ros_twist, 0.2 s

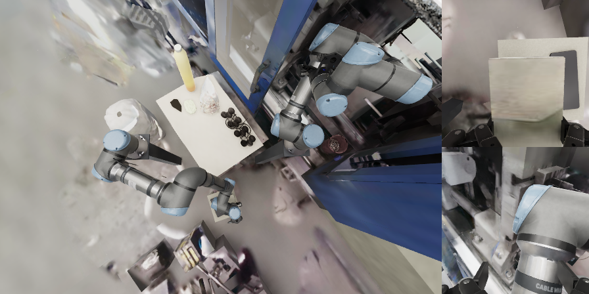R 259 -428 1520, 81 -21 -54, -18 -98 11, 88. L -420 -108 731, 0 0 -100, -28 96 0, 71. Camera -197 -26 2188, 17 0 -99, -2 -100 0

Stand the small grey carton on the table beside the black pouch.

right_twist: {linear: {x: 0.000, y: 0.000, z: 0.000}, angular: {x: 0.00, y: 0.00, z: 0.00}}
right_gripper: {position: 0.088}
left_twist: {linear: {x: 0.041, y: 0.023, z: 0.192}, angular: {x: 0.00, y: 0.00, z: 0.00}}
left_gripper: {position: 0.031}
